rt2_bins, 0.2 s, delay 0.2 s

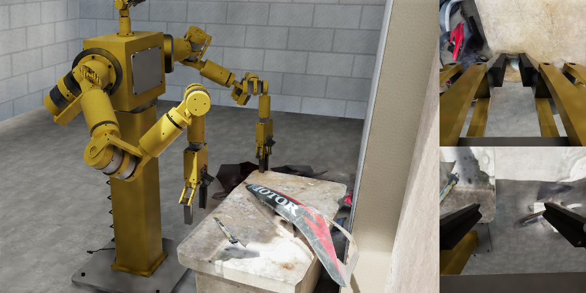R 425 -470 184, -2 0 -100, -2 -100 0, 91. L 415 345 20, 2 -1 -100, -26 -96 0, 20. Camera 941 -1677 886, -32 88 -34, 94 34 0

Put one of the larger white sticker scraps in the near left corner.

0 128 128 128 128 128 128 0 128 128 127 128 128 128 212
